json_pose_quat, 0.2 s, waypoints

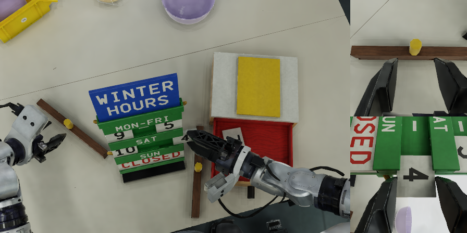R 277 -76 144, 65 75 -13, 20 0 98, 41. L 385 197 75, 43 -59 -69, -80 -60 1, 39. Camera 77 9 939, 30 -8 -95, -24 -97 0
{"right": {"position": [0.277, -0.076, 0.144], "rotation": [0.186, 0.316, 0.681, 0.634], "gripper": 0.041}, "left": {"position": [0.385, 0.197, 0.075], "rotation": [0.181, 0.822, -0.410, 0.350], "gripper": 0.039}}

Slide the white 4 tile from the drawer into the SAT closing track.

{"right": {"position": [0.277, -0.072, 0.146], "rotation": [0.187, 0.316, 0.684, 0.631], "gripper": 0.054}}
